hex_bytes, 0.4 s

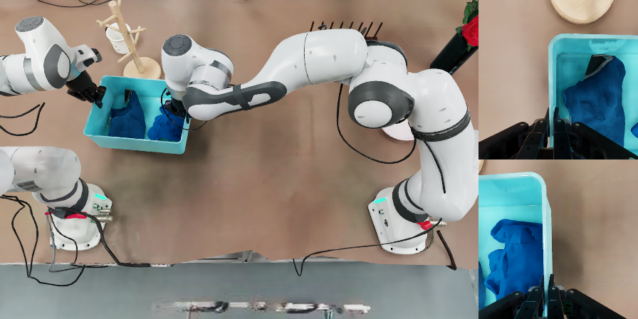R -166 956 545, -7 100 0, 99 7 -10, 5. L -474 964 608, 10 99 -3, 99 -11 -10, 6. Camera 1094, 1 92 39, 100 -1 0

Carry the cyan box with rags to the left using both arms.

7EE6F88E480E808830FF08266E08B77FC7F682BFFF
